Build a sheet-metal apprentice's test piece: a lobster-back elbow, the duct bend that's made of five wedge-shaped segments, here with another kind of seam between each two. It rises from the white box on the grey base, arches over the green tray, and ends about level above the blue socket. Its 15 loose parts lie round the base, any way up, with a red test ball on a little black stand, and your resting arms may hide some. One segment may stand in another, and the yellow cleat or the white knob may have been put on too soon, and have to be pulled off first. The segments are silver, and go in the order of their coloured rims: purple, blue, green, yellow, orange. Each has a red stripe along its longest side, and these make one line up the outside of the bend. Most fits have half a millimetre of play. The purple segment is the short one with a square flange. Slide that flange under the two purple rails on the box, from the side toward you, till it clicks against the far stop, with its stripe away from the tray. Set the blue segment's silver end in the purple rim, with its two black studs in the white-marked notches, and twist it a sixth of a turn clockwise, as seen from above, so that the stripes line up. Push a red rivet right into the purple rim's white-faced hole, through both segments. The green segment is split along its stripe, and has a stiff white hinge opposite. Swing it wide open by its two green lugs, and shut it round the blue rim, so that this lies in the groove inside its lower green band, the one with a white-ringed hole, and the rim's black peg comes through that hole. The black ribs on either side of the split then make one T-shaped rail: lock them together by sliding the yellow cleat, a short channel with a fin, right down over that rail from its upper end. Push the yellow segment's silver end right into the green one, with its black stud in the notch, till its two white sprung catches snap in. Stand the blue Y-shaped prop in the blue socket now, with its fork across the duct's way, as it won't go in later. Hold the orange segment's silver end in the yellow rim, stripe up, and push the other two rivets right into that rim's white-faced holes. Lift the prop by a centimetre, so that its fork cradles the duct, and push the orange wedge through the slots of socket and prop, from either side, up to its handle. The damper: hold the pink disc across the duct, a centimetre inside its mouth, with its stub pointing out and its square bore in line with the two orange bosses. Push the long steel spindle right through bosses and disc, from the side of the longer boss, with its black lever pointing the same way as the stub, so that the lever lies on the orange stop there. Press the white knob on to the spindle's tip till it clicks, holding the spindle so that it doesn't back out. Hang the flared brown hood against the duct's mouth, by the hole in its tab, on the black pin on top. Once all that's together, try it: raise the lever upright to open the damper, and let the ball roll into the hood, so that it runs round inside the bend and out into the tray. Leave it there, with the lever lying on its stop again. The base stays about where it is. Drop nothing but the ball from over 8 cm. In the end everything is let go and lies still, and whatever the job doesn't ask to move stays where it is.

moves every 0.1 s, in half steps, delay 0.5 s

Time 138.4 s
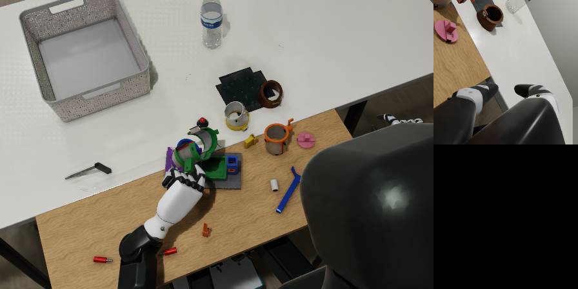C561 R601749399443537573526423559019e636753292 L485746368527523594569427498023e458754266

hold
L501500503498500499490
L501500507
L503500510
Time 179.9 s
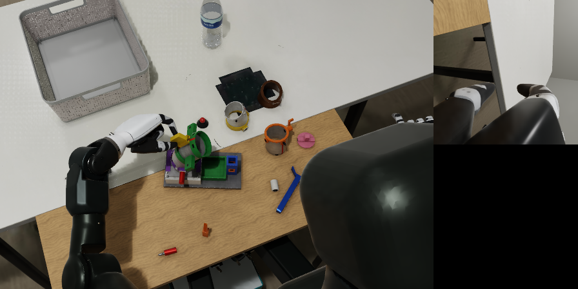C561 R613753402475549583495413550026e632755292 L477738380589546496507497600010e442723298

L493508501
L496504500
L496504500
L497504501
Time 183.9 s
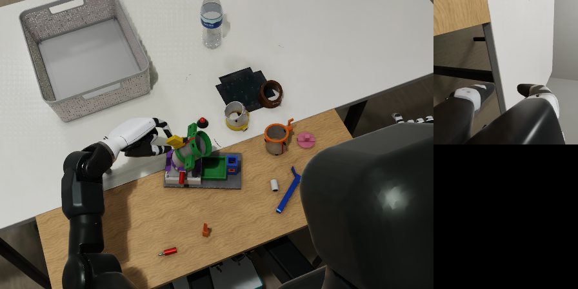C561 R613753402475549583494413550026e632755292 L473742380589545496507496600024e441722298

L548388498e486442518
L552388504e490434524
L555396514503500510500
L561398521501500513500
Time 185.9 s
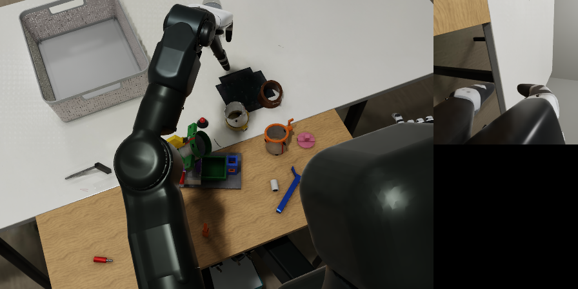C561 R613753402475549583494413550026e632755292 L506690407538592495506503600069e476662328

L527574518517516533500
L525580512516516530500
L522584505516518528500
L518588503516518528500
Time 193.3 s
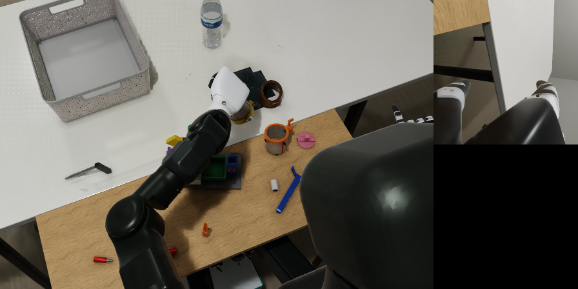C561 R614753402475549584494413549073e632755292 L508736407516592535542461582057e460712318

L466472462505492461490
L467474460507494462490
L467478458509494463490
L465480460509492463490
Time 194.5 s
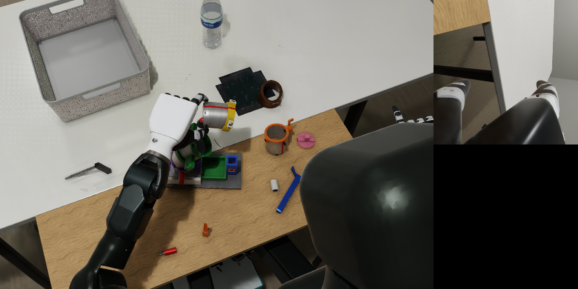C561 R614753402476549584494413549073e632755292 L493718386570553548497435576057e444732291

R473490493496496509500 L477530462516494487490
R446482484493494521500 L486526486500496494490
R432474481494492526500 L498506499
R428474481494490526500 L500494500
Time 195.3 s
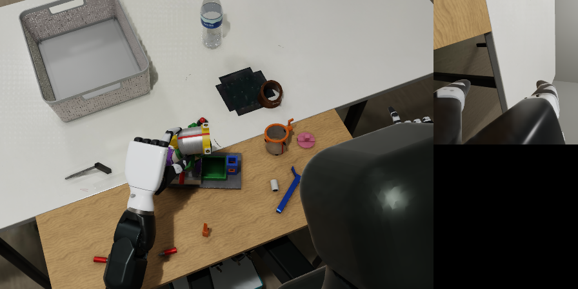C561 R609751400471551581499415553074e631756291 L482721370574519565472421555057e448747267

R429470484494488526500
R427470483494486526500
R428470481494486526500
R430470482495486524500
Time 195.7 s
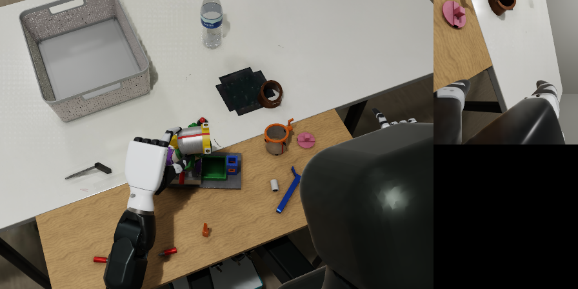C561 R595747396456549575510419558074e625759293 L482720370574518565472421554057e448748267

R429472484495486524500
R425470482494484526500e445514518
R430472482495484524500e441514517
R429468484494484526500
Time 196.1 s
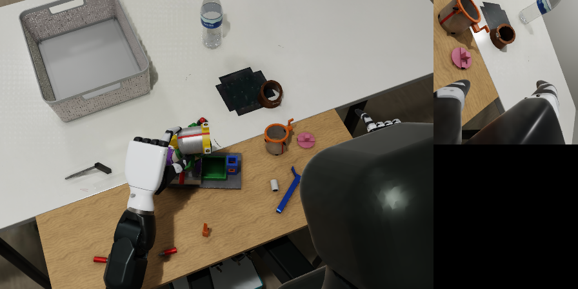C561 R583743393444545569517424563074e621760295 L482720370574518565472421554057e448748267

R426468480494480526500
R430468482495482522500
R430470482493482521500e441506517
R426468480493480523500e434506518
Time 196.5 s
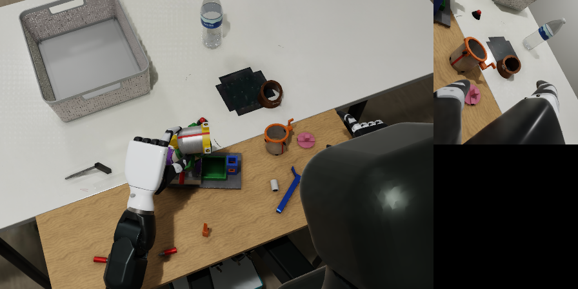C561 R571739389431539561521430569074e614762297 L482720370574518565472421554057e448747267

R429466484495482524500
R428468481495480522500
R427470479495476522500
R432474481494478519500
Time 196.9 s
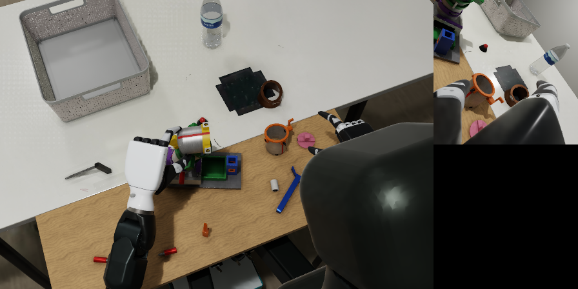C561 R558735385420532551523437574074e606764300 L482720370574518565472421554057e448747267

R433474483495478517500e442496515
R426472480494476519500e437496515 Le491494501
R430470482496478520500 Le491494501
R430470480497478518500
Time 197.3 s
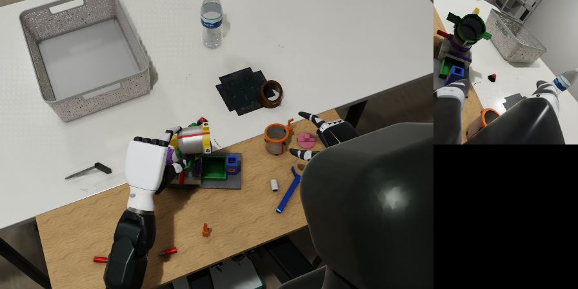C561 R546729382410521539521443579074e596765303 L482720370574518565472421554057e448747267

R427470479495474517500
R432470481495476517500
R432470481498476516500
R432472481498474516500
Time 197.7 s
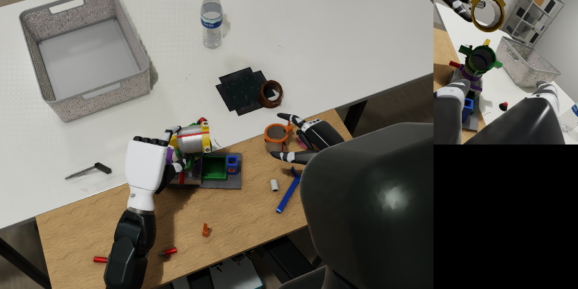C561 R534726378404512525516449584074e588764306 L482719370574517565472420553057e448747268

R438474483498476514500
R461480490501486509500e494494519
R466484493501490507500e500496515
R468490493500492504500
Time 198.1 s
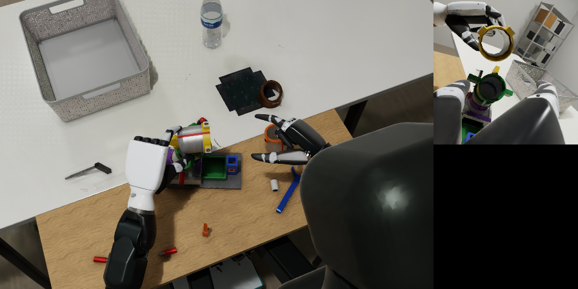C561 R520721374400501508507454588074e581763309 L482720370574517565472420553057e447747268

R471492497498494504500
R474490494500494504500
R476490495500494504500e503496514
R480490496500494504500e507496514
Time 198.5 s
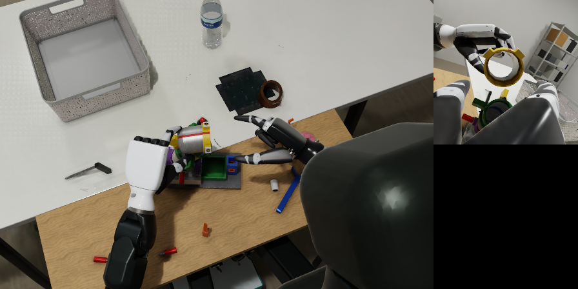C561 R511718371400494496499455589074e577761311 L482720370574517565472420553057e447747268

R483492495499494502500
R487494501
R484494498501496503500
R487494499
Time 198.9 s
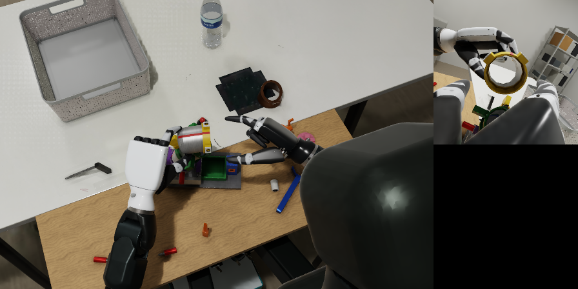C561 R507718371400493494498455589074e576761313 L482720370574517565472420553057e447747268

R494496500e509498510
R496492498e511500509
R499496497
R501496503
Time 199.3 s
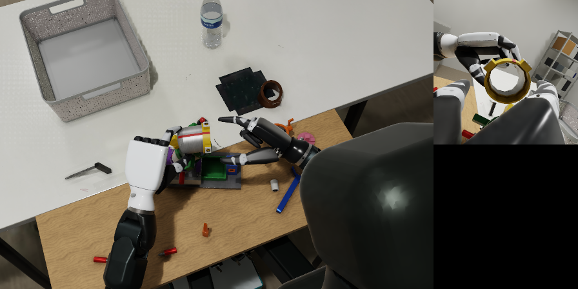C561 R504717370401491491495456589074e576760314 L482720370574517565472420553057e447747268

R499496502
hold
hold
hold
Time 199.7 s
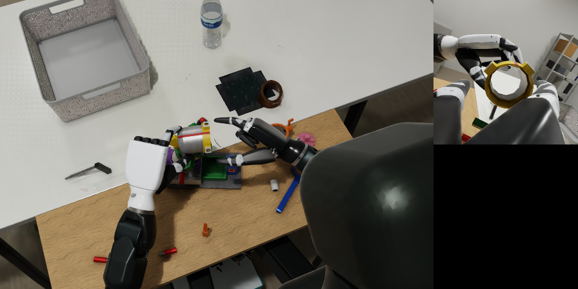C561 R502717370401491489495455589074e576760315 L482720370574517565472420553057e447747268

hold
R490502503
R481504503500498500500
R477502499503496499500
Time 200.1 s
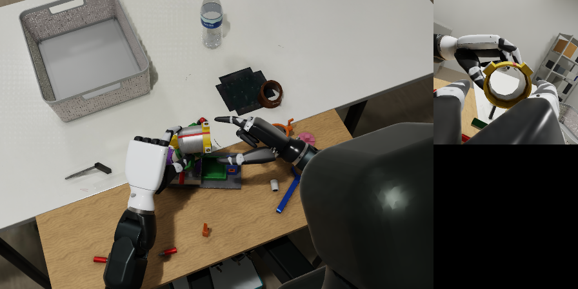C561 R502716370401490489495455589074e576760315 L482720370574517565472420553057e447747268

R484498498
R486498498
R486500498502498501500e506496511
R482502497502496501500e507496514
R481502499
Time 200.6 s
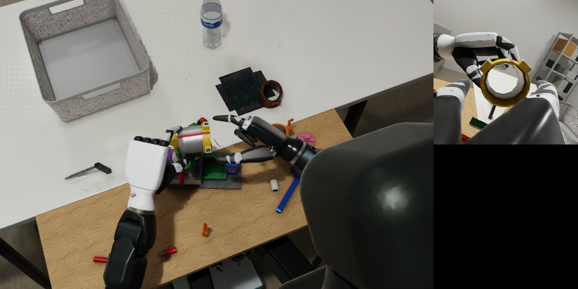C561 R501717371401490489494456590074e576760316 L482720370574517565472420553057e447747268

R490502504503498499500
R492498499
R497498497
hold
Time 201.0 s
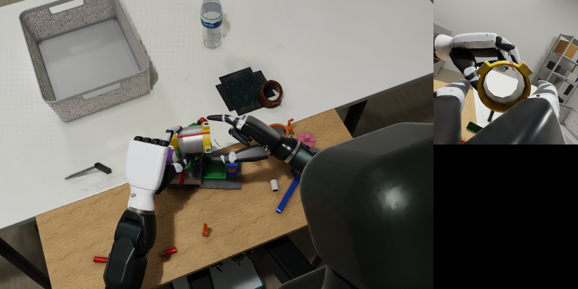C561 R497717370401490487493455589074e575759318 L482720370574517565472420553057e447747268

hold
hold
hold
hold
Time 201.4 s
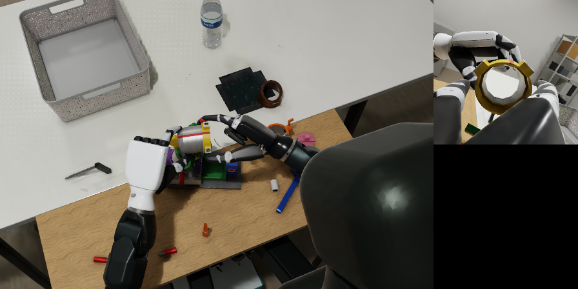C561 R496717371401490486492455589074e575758319 L482720370574517565472420553057e447747268

R498502499501500498460
R498502499501500498460
R500500500500500500460
R500500500500500500460
R500500500500500500460
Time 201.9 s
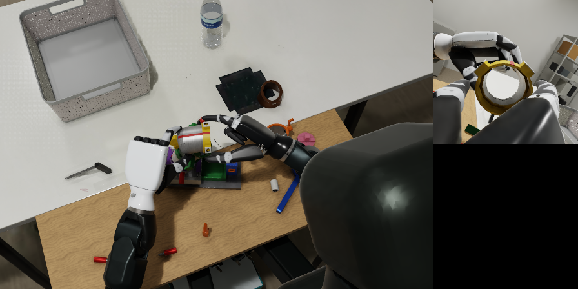C561 R496717371401490486492455589074e575758319 L482720370574517565472420553057e447747268

hold
hold
hold
hold
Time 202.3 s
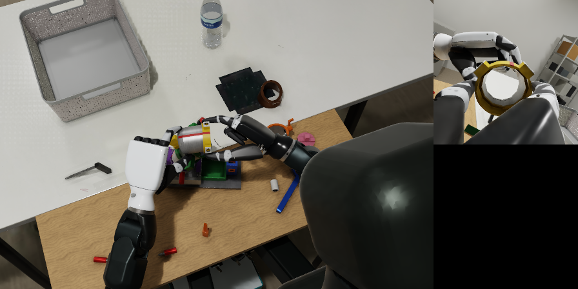C561 R496717371401490486492454589062e575758319 L483720370574517565472420553057e447747268

L500502500500500500521
L500500500500500500521
L500500500500500500518
L500502500500500500506
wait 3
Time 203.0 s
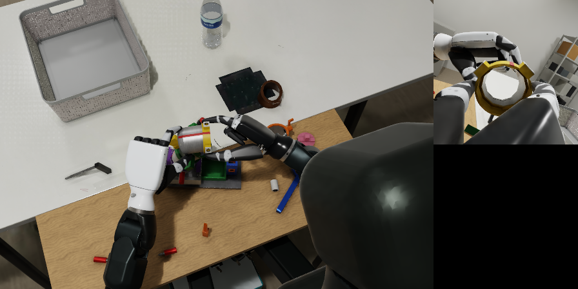C561 R496717371401490486492454589062e575758319 L482719370574517565472420553062e447747268

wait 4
R519520512494506489490 L491490479
R540538523488512478490 L480478459
R537528520491510481490 L481484466
R541532526491512481490 L467500469496494500500
R547540528486514475490 L459514464492490499500
R538528522490512483490e502502496 L469514470494492500500
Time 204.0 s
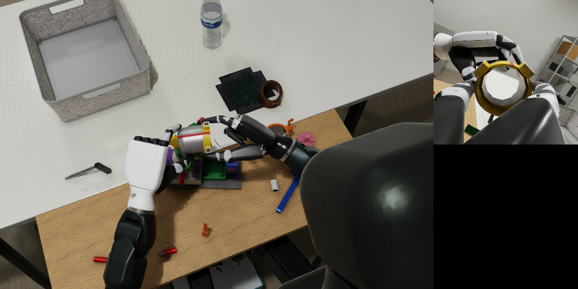C561 R496718371401491487492455589062e576758319 L483719370574517565472420553065e447747267

R525524519495510487490e485502489 L460524471490488498500
R507530514493508491490 L451532467488484497500
R499534508491504490490 L446536463487482495500
R501524507492504493490 L441542460486482497500
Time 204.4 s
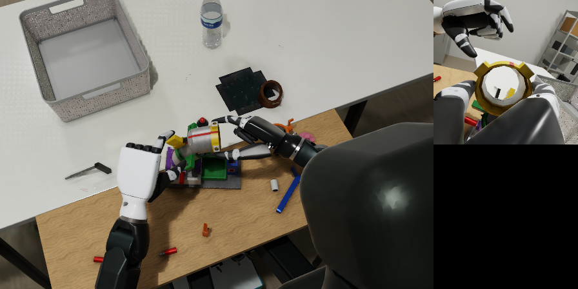C561 R502724375400505493492464593062e580759320 L479716363573517566471420553065e444746261

R501510503e474500489 L441542459486482497500
Re471500486 L439542458486482497500
R496494498 L461528473491488496500
R493498495 L461526473491488496500e513504464
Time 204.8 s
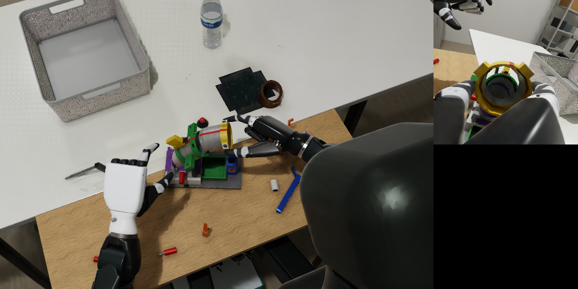C561 R507730380401516500495468595062e579759320 L469720357566519572463424554065e442746251

L453530468491484496500e516506457
L442536461489480495500
L464530472491488496500
L464526472491488496500
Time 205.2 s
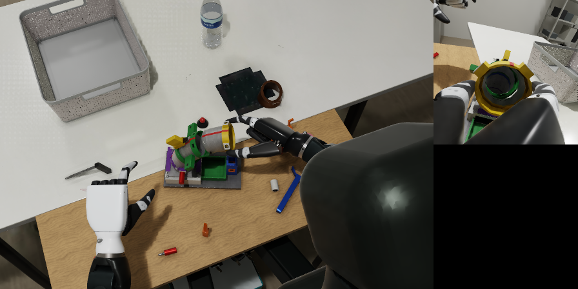C561 R508733380402518501495472596062e577759319 L460727351560524577457429555065e442745242

Re487500495 L454530466489486495500
Re487500495 L441536460486482497500
L459528473490488498500e518506473
L459526473491486496500e523510475
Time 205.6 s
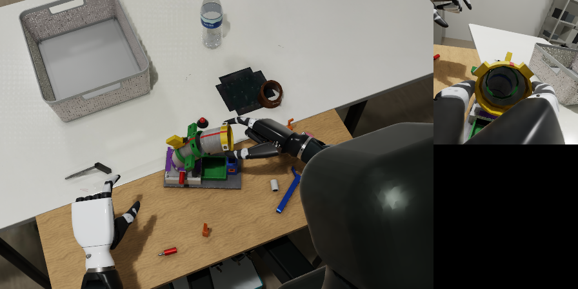C561 R507733380402518500495472596062e576759318 L451732345552527581449434555065e444745234

L453532468491484496500
L443540459487482495500
L462528471491488496500
L461526473490486498500e517504481
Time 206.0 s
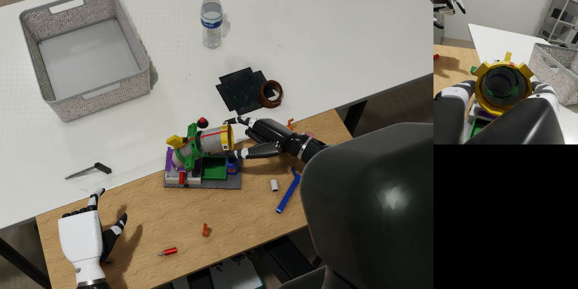C561 R507733380402518501496472596062e575759317 L443736340546530584443437554065e445744228

L453532468489484495500e521506481
L443534464489482495500
L462530471491488496500
L470524477493490497500
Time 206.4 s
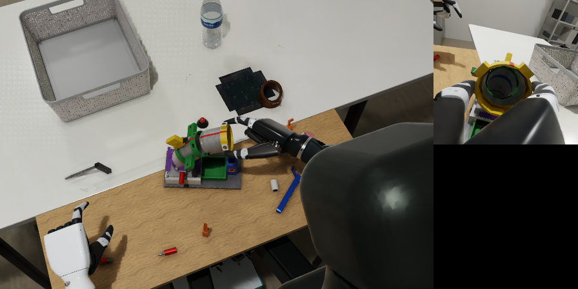C561 R507733380402518500495472596062e575759317 L435741334538534586437442551065e447745223

L472520480493490497500
L470520479493490497500e517510496
L476518484494492498500e520512499
L481514488497494497500
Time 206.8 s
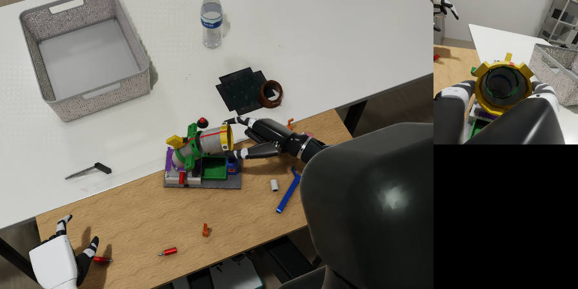C561 R507733380402518500495472596062e575759317 L426745329531538587431445548065e449745220

L487512490497496497500
L487510490496496498500
L489510489
L489512489496496498500e514510502
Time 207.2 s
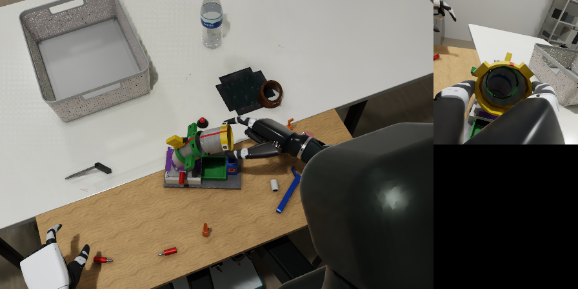C561 R507733380402518500495472596062e575759317 L420748325525541587428448546065e451745218

L487512490496496498500e517514505
L493506495
L498504499
hold
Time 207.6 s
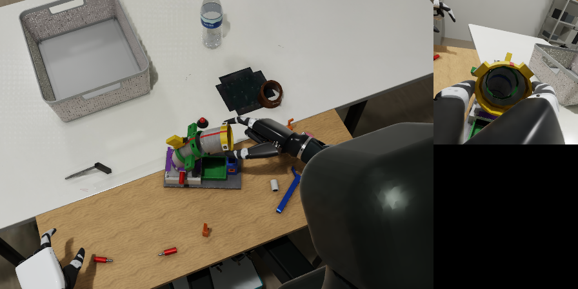C561 R507733380402518500495472596062e575759317 L417750324523543587426450544065e452746218

hold
hold
hold
hold
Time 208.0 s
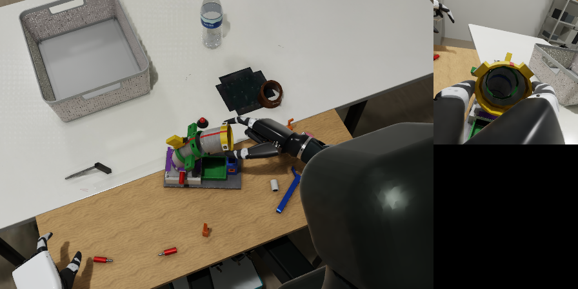C561 R507733380402518500495472596062e575759317 L416751322522543587424451543065e454747218

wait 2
R497504501
R493506501499500502490
R490508503
R490508503498502504490
R494506500
R496504498
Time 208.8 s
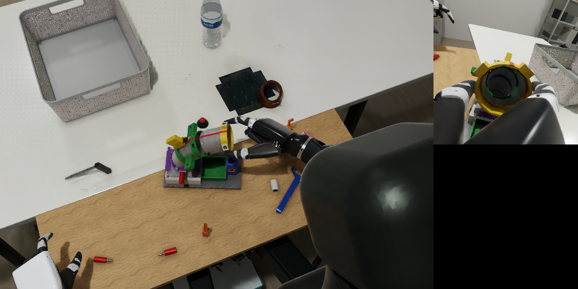C561 R507733380402518500495471596062e575759317 L416752322522544587424451544065e454747218

hold
hold
hold
hold
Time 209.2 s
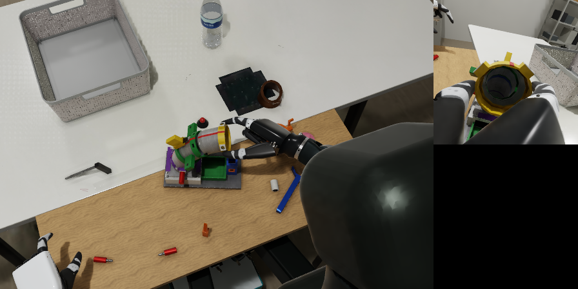C561 R505734380401516500496471596062e574759317 L416752322522544587424451544065e454747218

hold
hold
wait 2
R503500499498502499490
R505502498496502500490
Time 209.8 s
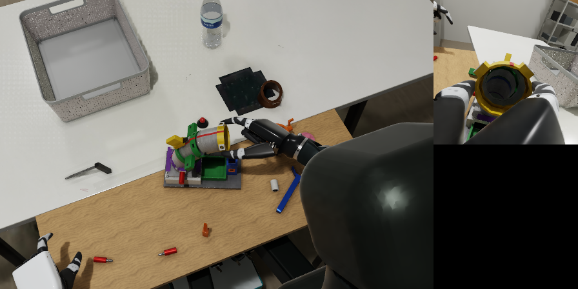C561 R505734380401516501496472596062e574759316 L416752322522544587424451544065e454747218

R503504497
hold
hold
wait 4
R496502500
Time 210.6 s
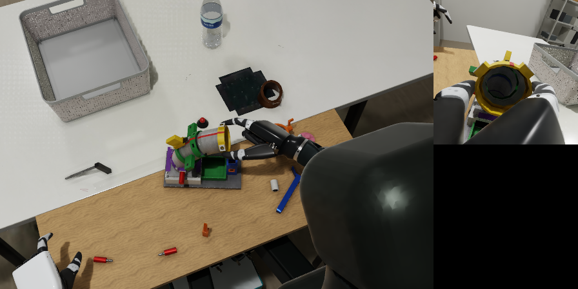C561 R506735380401516501497473596062e574759316 L416752322522544587424451544065e454747218

R491502501
R490502498
R492504499
R492506499
R491506501
R492504499
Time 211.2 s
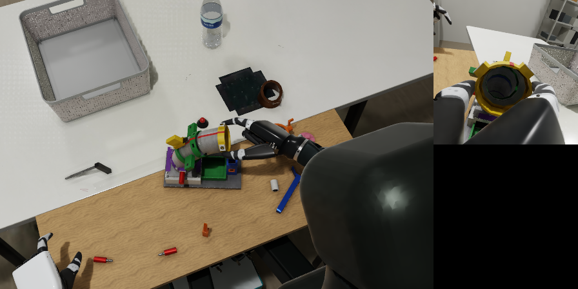C561 R505734380401516501497473596062e573759316 L416752322522544587424451544065e454747218

R494500498
R496500498
hold
hold
